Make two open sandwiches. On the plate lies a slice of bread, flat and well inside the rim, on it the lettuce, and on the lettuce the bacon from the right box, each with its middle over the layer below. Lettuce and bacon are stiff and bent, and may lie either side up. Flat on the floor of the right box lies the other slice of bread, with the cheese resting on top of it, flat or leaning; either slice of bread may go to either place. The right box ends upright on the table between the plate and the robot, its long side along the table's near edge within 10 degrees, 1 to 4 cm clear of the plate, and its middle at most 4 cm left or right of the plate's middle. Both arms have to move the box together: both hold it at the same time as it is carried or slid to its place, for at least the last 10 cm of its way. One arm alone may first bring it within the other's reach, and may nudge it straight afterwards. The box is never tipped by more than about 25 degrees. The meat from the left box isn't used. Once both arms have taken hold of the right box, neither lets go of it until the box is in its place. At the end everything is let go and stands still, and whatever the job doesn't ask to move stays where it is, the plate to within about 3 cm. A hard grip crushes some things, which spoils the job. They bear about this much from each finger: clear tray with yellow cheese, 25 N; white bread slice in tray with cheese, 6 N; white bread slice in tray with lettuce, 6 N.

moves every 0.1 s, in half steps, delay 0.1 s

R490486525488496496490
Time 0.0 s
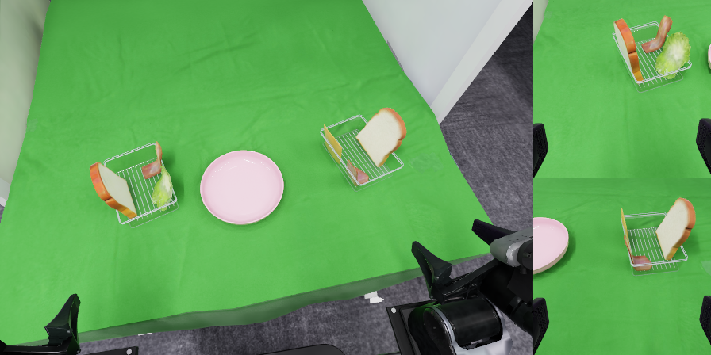C561 R569613284473550582595500531100 L423617259483553583598507516100

R481474548479494491490
R478466557477494491494
R480462570481492491489
R479466578481494491489
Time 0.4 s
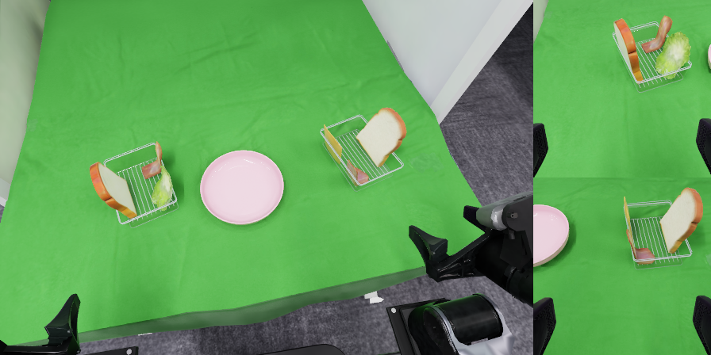C561 R566610291473563573594500534085 L423617259483553583598507516100

R490476559486494496494
R494480558488496498500
R497486568486494500491
R492488584482488501491
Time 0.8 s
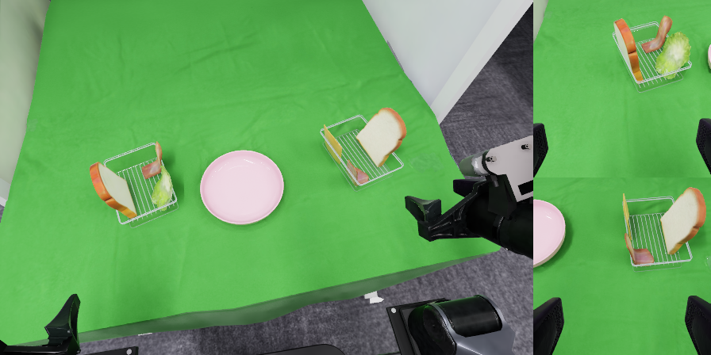C561 R566607301475570567594500535076 L423617259483553583598507516100

R490492589480488501495
R500502589482492501492
R506508590483494504492
R508512590485494504500
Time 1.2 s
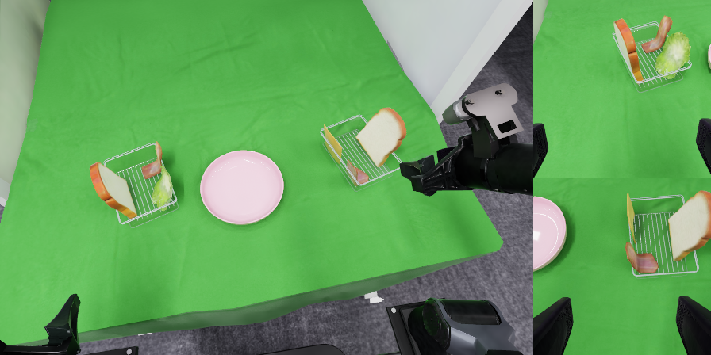C561 R565608315471578555592506539064 L423617259483553583598507516100

R505506565494496503500
R509512564493498505492
R517518569493498505492
R521522582491498507500
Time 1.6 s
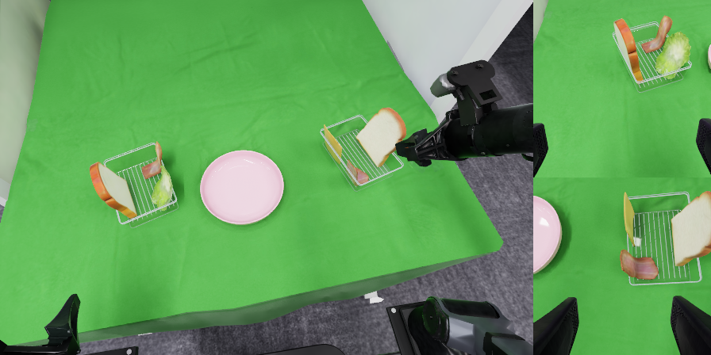C561 R566612326468582548591512540057 L423617259483553583598507516100

R516516561495500505500
R518520559495500505493
R521526564495500505493
R528536577493500507500
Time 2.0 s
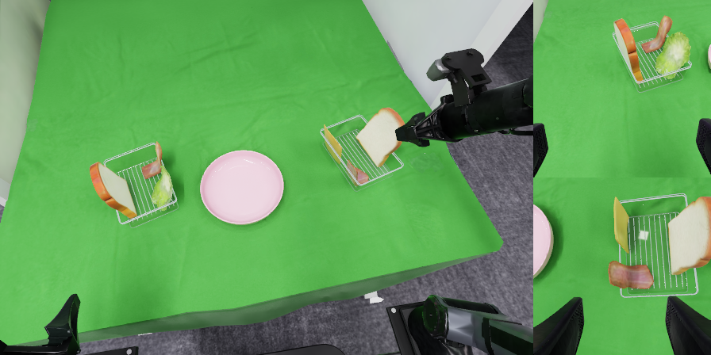C561 R569616335465583543590517540050 L423617259483553583598507516100

R521526555497500506500
R523528554497500506500
R527534556497500508500
R533544567495500509500
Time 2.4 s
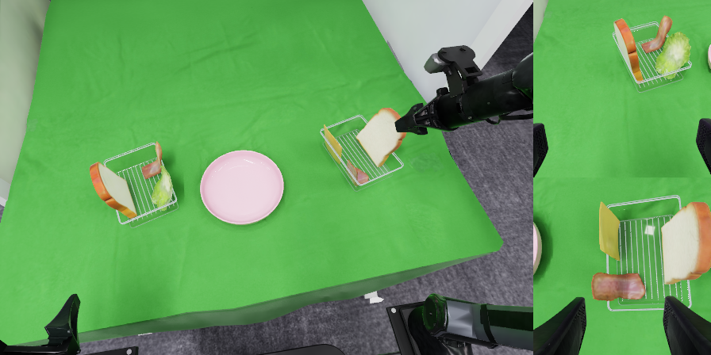C561 R573623344462584539589522539050 L423617259483553583598507516100

R525532550497500506500
R526534546499500506500
R530540549499500508500
R535548555499502508500
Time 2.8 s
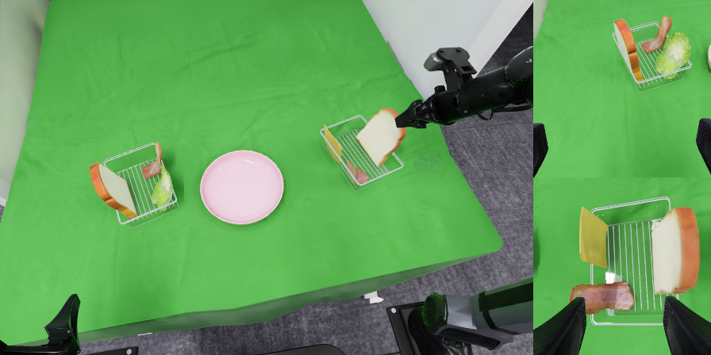C561 R577630352459584536588527538050 L423617259483553583598507516100

R528538544499502506500
R525532536499502506500
R524526532
R522526529501502506500
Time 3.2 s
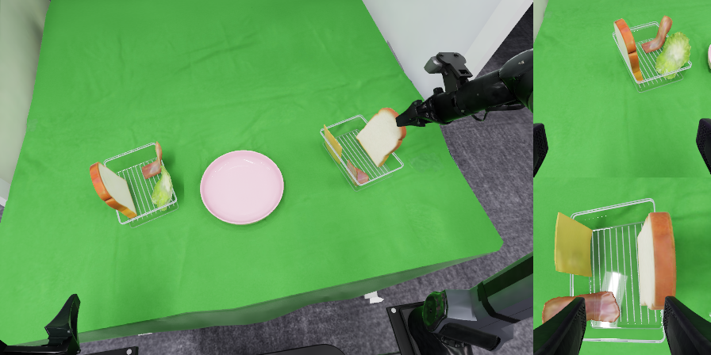C561 R581637357457583534588531537050 L423617259483553583598507516100

R519522525
R517518521
R516514518502500502500
R514510518
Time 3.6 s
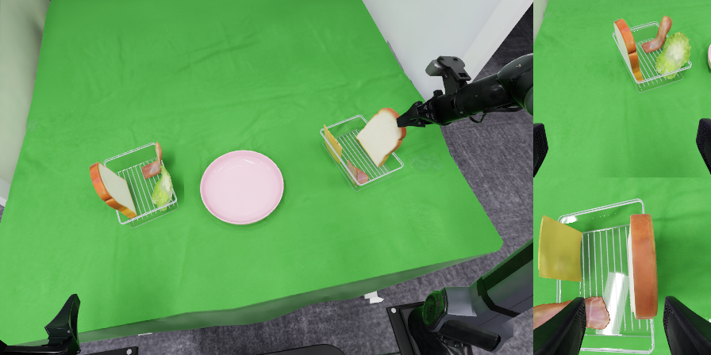C561 R583641360455583534587533536050 L423617259483553583598507516100

R512510518502502502500
R510510516
R512510514499502504500
R511506512
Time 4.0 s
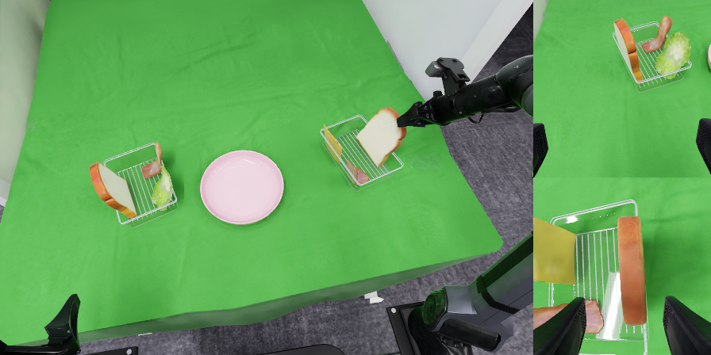C561 R584643362454583533587534535050 L423617259483553583598507516100

R507502509
R505498507
R503496506
R503496505
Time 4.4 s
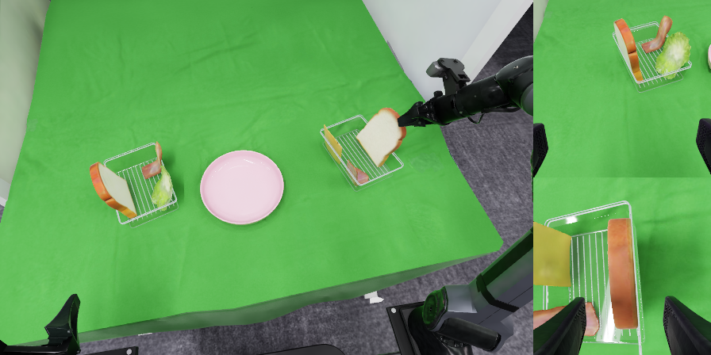C561 R585644363455582534587534535050 L423617259483553583598507516100

R503498505
hold
hold
hold
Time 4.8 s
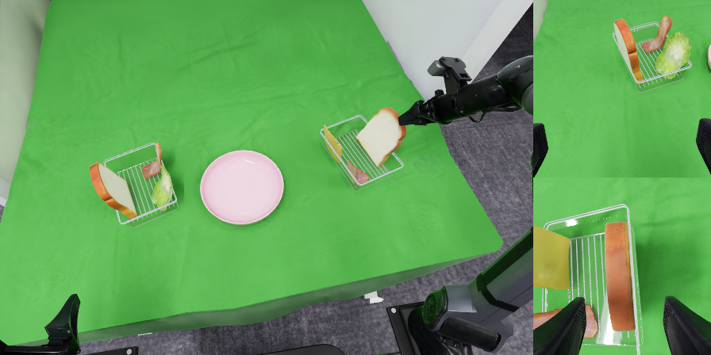C561 R586644363454582534587534535050 L423617259483553583598507516100

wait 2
R490500503503496494500
R481500509508492487500
R478510513508494489494
R480520515505496491494
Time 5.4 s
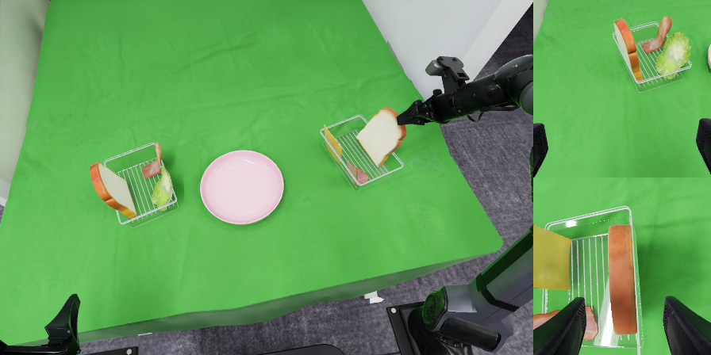C561 R583644364455582535587531538048 L423617259483553583598507516100

R484526512503498494491
R487530508501500496493
R489530507
R491522505
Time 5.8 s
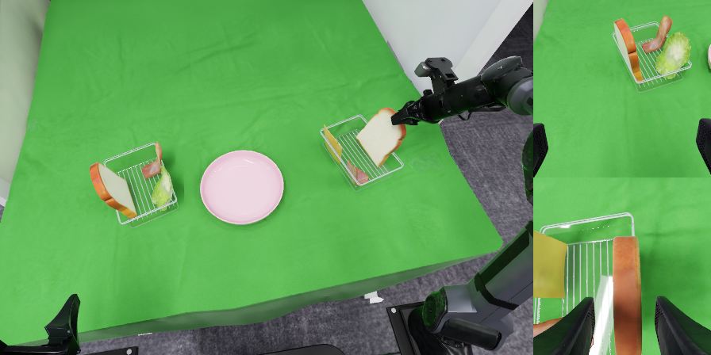C561 R582647366457583536588529539039 L423617259483553583598507516100

R489518505500500498494
R489518505500500498494
R489520505
R489522505
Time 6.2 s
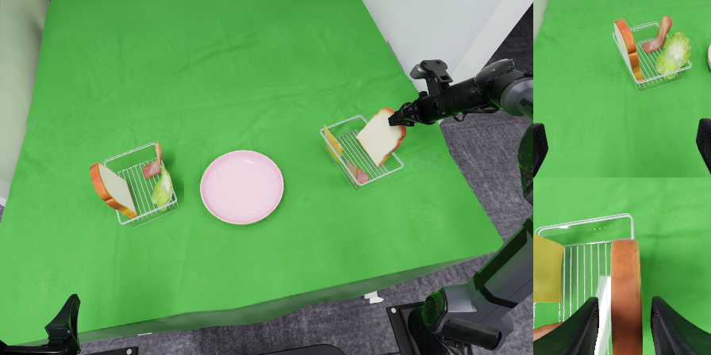C561 R581649367457583536588529539033 L423617259483553583598507516100

R490520503
R492514501500500500481
R494510499498500500481
R496508499498500500491
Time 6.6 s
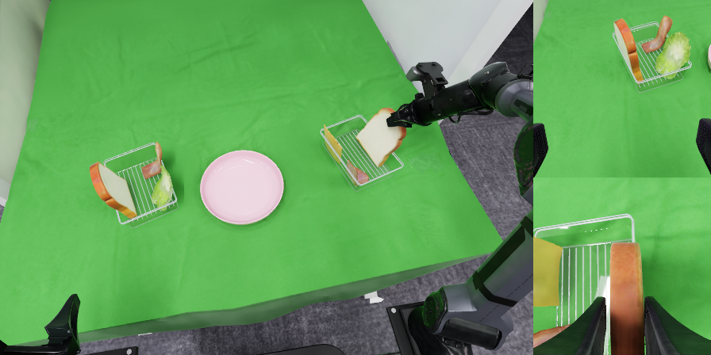C561 R580651368457583536587529539016 L423617259483553583598507516100

R496508497
R496508497
R496506497
R498506498
R498506498
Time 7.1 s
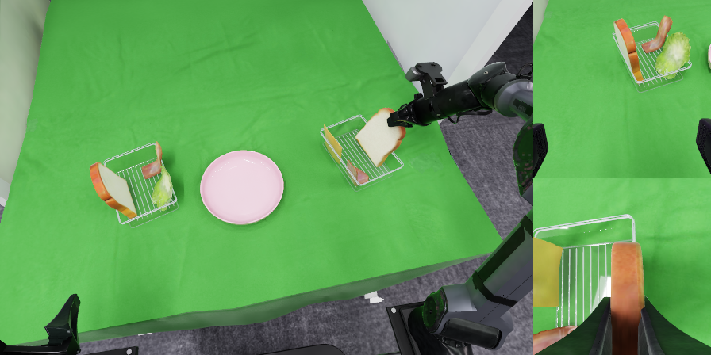C561 R580651368457583536587529539016 L423617259483553583598507516100

R500506498
R500504498
R500504498
R500504498
R500504498
R500504498
R498504498
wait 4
R498462498
R494422497
R480388499502498502500
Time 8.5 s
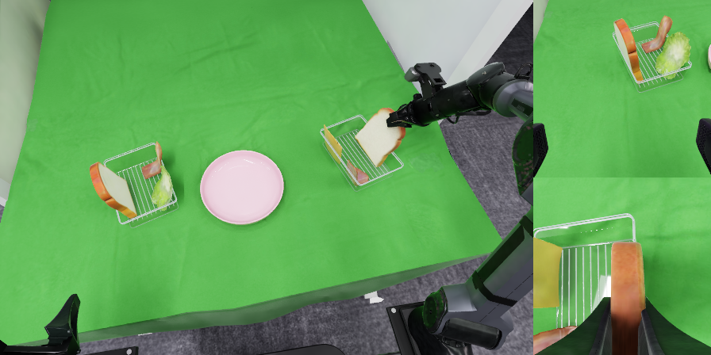C561 R579651367457584533588529538016 L423617259483553583598507516100

R467360505508498503500
R444354508509496507500
R426360508507494511500
R417388503504492513500
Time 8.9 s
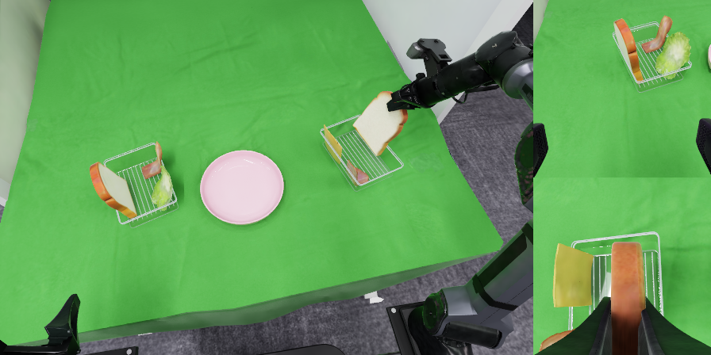C561 R571633368454583532586532540016 L423617259483553583598507516100

R413412500504492513500
R424432497506494513500
R424452497506494513500
R418466495506494515500
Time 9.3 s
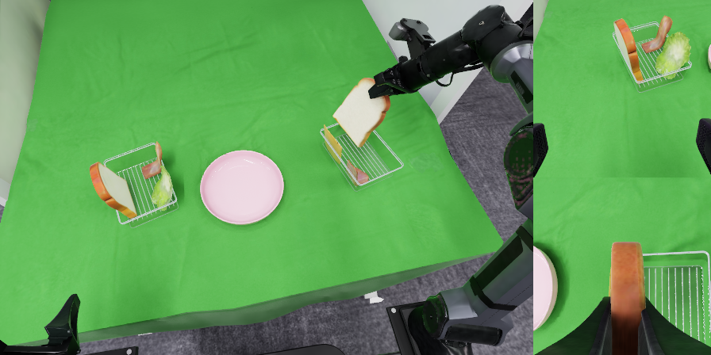C561 R558626367448581528582538543016 L423617259483553583598507516100

R418474495506496515500
R414488492506496515500
R418496493506496515500
R418500493506496515500
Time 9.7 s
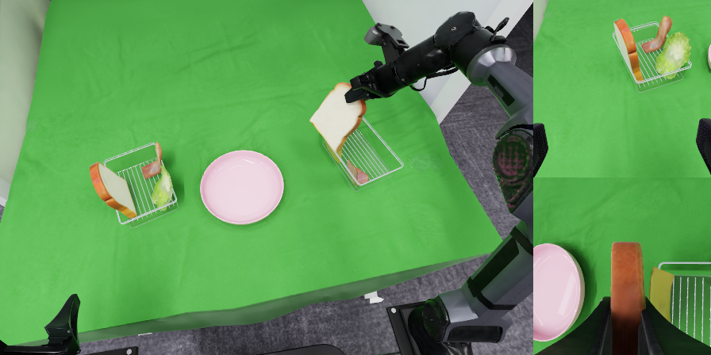C561 R544629364442578523578544545016 L423617259483553583598507516100

R440492498508498513500
R440496496506498513500
R435502491504498513500
R427508488504498513500
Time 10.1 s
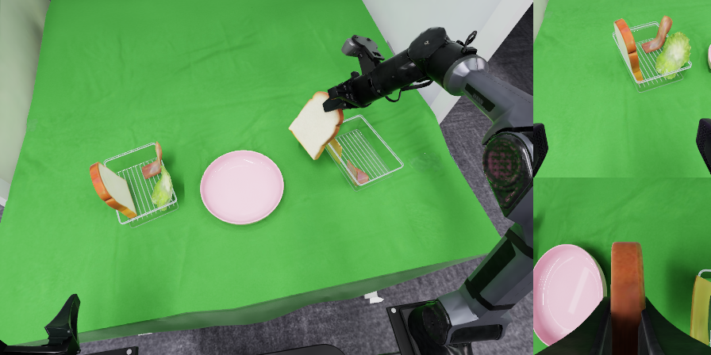C561 R534633361438575521574548546016 L423617259483553583598507516100

R443504492505498511500
R443504490505498511500
R437506487502498512500
R430510484502498514500
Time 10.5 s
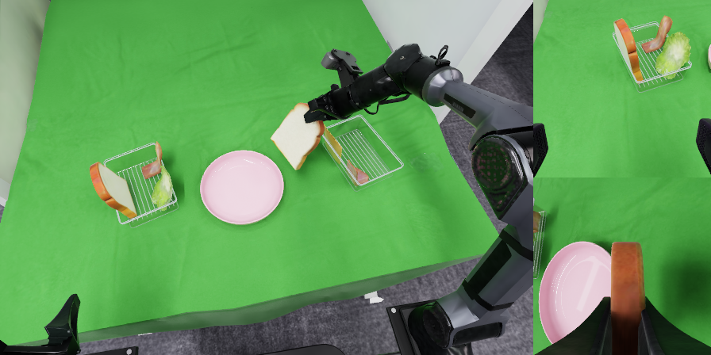C561 R524637357434573518571552547016 L423617259483553583598507516100

R443504488503498510500
R442502484501498510500
R436500479500498512500
R429502474498498512500
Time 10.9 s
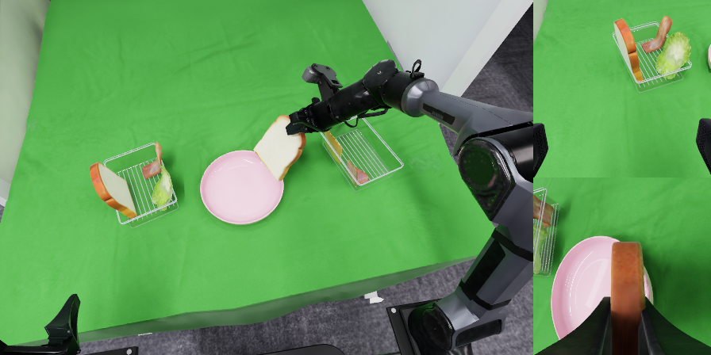C561 R514642352431571514568556547016 L423617259483553583598507516100

R444496482501498510500
R444492478501498510500
R439492473498498512500
R434492469498498512500
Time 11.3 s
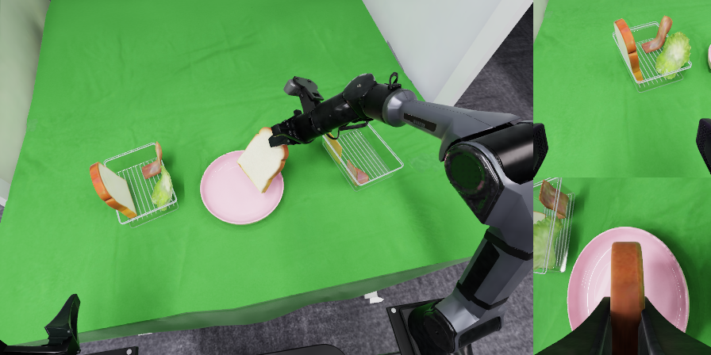C561 R504645346429569510565560547016 L423617259483553583598507516100

R445490474499498510500
R453488477499500508500
R460486482501500508500
R463484487501502508500
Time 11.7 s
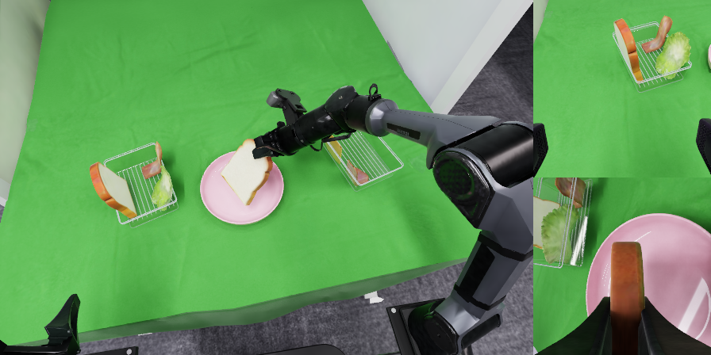C561 R496647340427568505562563546016 L423617259483553583598507516100

R467484489499502508500
R473482492501502508500
R478482495501502508500
R480482499501502506500
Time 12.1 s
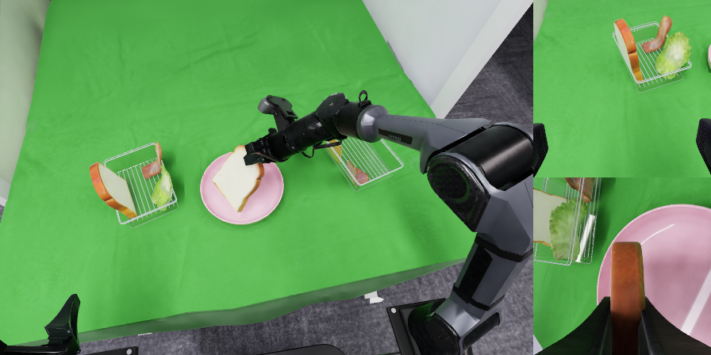C561 R492648337426567504561565545016 L423617259483553583598507516100

R482482499501502506500
R482480499501502506500
R482480501501502506500
R485480504503504506500
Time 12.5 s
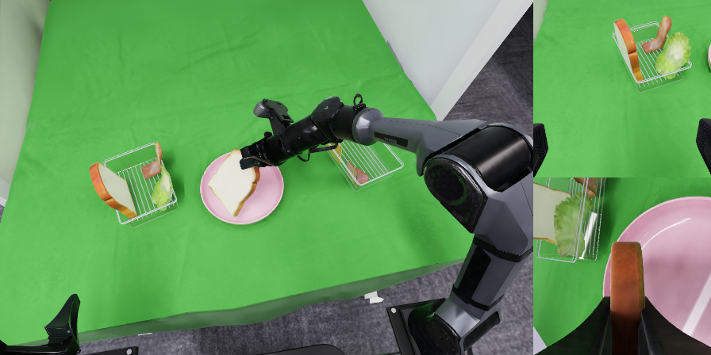C561 R489648335426567502560566545016 L423617259483553583598507516100

R489480507503504506500
R492478511503504506500
R494476511503502505500
R494476511505502505500
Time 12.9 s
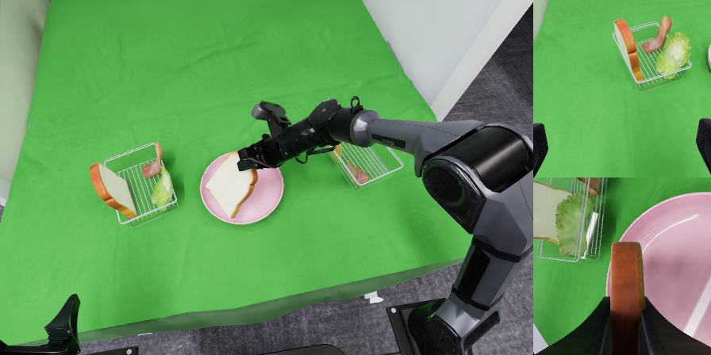C561 R489649334425567502561566544016 L423617259483553583598507516100

R494476511505502505500
R494478511505502505500
R494480511505502505500
R497482510
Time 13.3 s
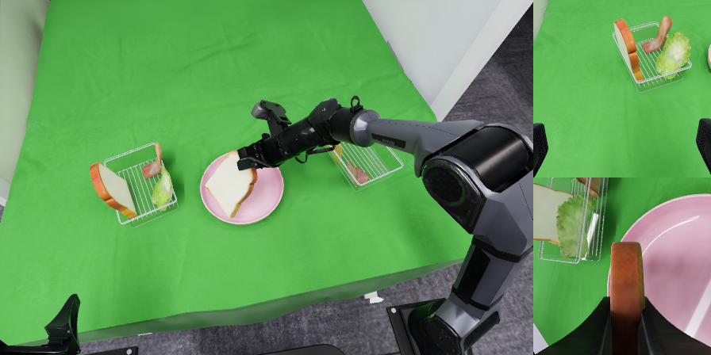C561 R488648335425566503560567544016 L423617259483553583598507516100

R497486506
R500492502
hold
hold
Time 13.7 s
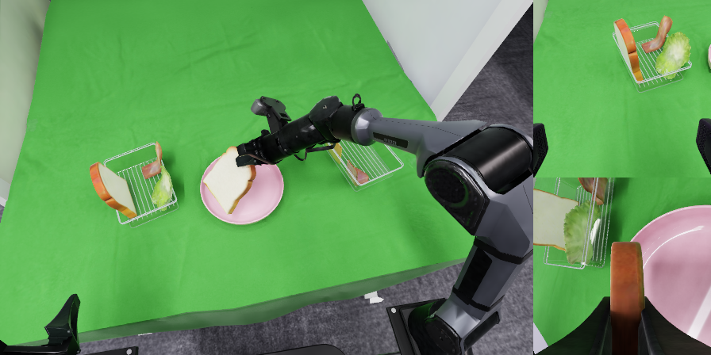C561 R488646336424565505560567545016 L423617259483553583598507516100

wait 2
R494510501
R488520500
R486532500
R488546500
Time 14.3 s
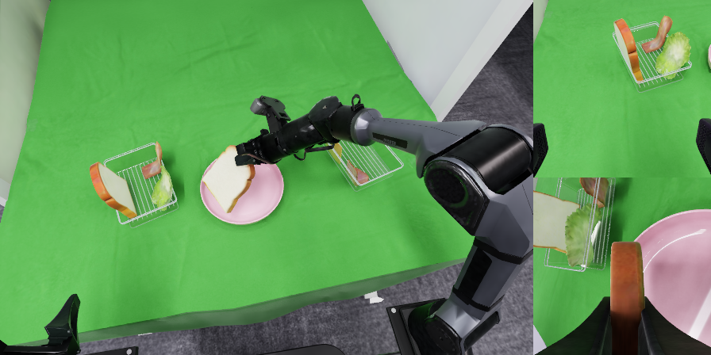C561 R487647336424564506559566546016 L423617259483553583598507516100

R492550499
R496550497
R505546497496498497517
R512542498494498497517
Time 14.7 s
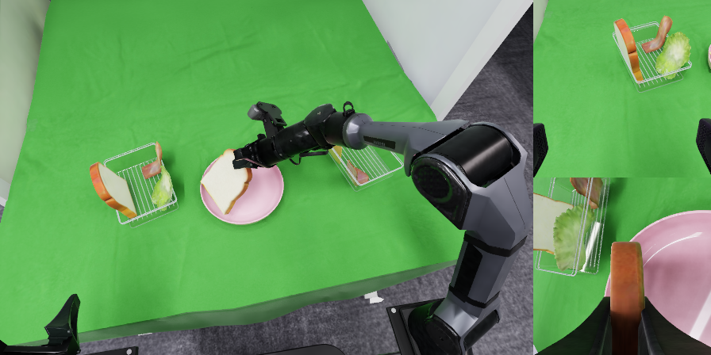C561 R486652337423564506559566546023 L423617259483553583598507516100

R520542503494498497522
R525544506494500497514
R533548509494500497508
R535552509494498499500
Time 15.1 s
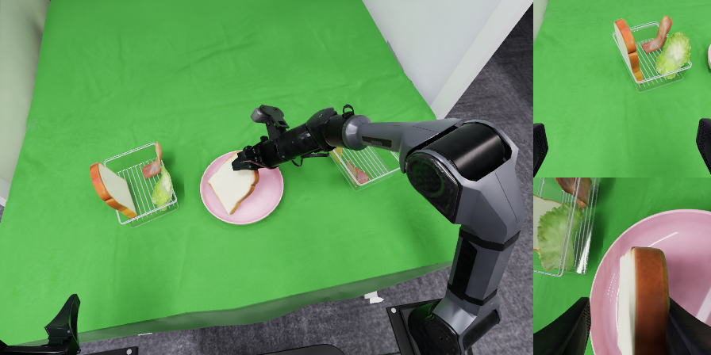C561 R488656339424564507560565547045 L423617259483553583598507516100

R539550511494498499500
R541546512492496499500
R544526514492496499500
R544508516492496499500
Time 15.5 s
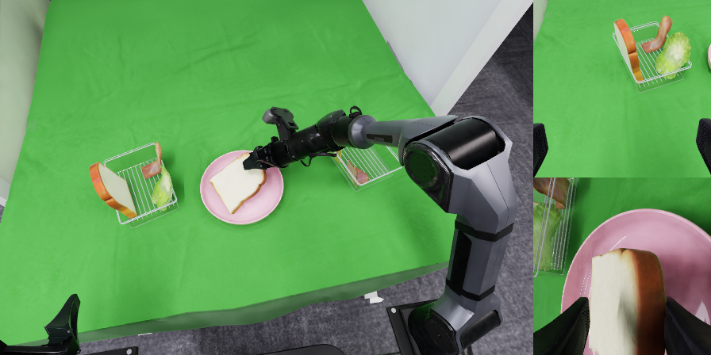C561 R495661343424565507560566545046 L423617259483553583598507516100

R531500510496496499500
R536476515496496499500
R545452522494496499500
R536456517494496501500
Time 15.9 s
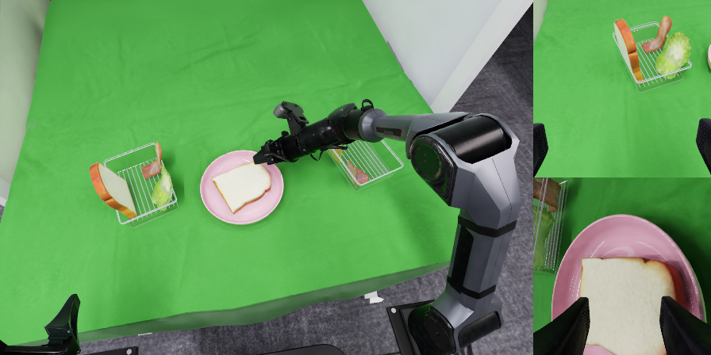C561 R501658347424565506560566546046 L423617259483553583598507516100

R521474507
R509496495
R502504488
R501504490
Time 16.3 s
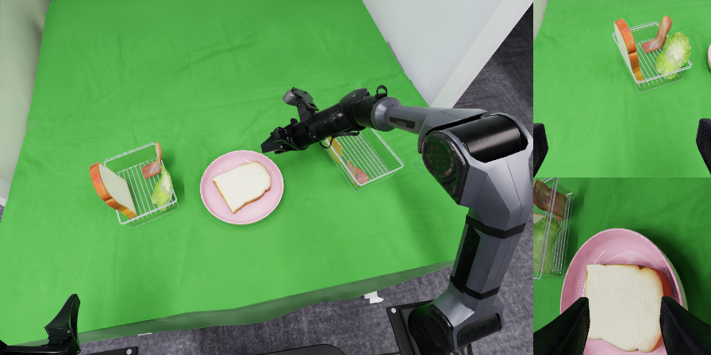C561 R504654350423564506559567545046 L423617259483553583598507516100

R499504492
R499504496
hold
hold
